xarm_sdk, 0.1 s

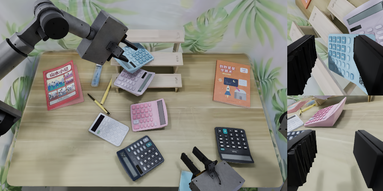R 255 -90 65, 80 49 -35, 43 -87 -25, 43. L 573 120 230, 23 -60 -77, -49 61 -62, 42. Camera 118 81 779, 46 -2 -89, -2 -100 1
right.set_servo_cartesian([255.3, -89.9, 64.9, -144.2, -64.6, -6.8])
right.set_gripper_position(508)
left.set_servo_cartesian([573.5, 119.7, 229.8, -141.2, -8.8, -148.4])
left.set_gripper_position(497)

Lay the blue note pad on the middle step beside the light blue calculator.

right.set_servo_cartesian([227.4, -117.4, 68.0, -172.5, -75.1, 29.5])
right.set_gripper_position(512)
left.set_servo_cartesian([573.0, 121.8, 227.9, -141.4, -9.1, -148.0])
left.set_gripper_position(489)
